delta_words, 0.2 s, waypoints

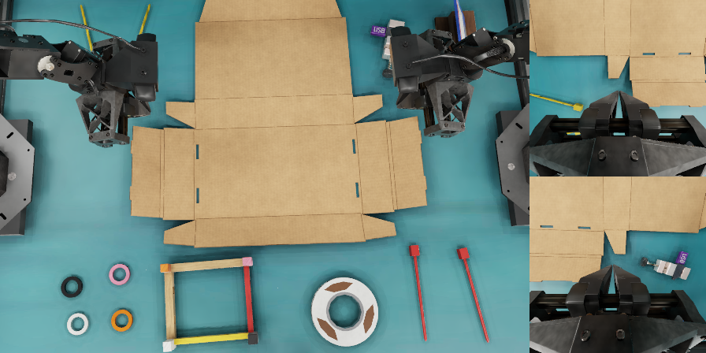R 220 724 275, -38 92 -2, -5 0 100, 0. L -195 724 263, 38 92 1, 3 0 -100, 0. Camera 766, 0 98 21, 100 0 0

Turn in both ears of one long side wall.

R left 3 up 3 away 6 tipleft 1 L right 4 up 2 away 5 ccw 1
